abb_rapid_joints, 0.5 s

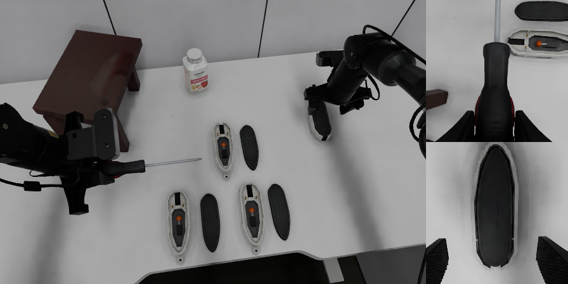R joints 1 125 -96 -2 59 8, 463 -300 78, 14 -2 -99, -11 -99 0, 72. L joints -12 81 -62 -18 60 84, 291 189 199, 21 -33 -92, -98 -7 -19, 32. Camera 29 29 693, 52 -6 -86, -11 -99 0
T_ROB_R: MoveAbsJ [0.9,124.9,-96.2,-2.1,59.0,8.4], vmax, fine, tool0;
T_ROB_R: g_MoveTo 71.7;
T_ROB_L: MoveAbsJ [-12.0,80.6,-62.3,-18.1,59.9,84.0], vmax, fine, tool0;
T_ROB_L: g_MoveTo 32.1;

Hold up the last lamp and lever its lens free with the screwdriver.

T_ROB_R: MoveAbsJ [0.5,125.7,-97.9,-1.6,59.7,7.2], vmax, fine, tool0;
T_ROB_R: g_MoveTo 72.1;
T_ROB_L: g_MoveTo 18.0;
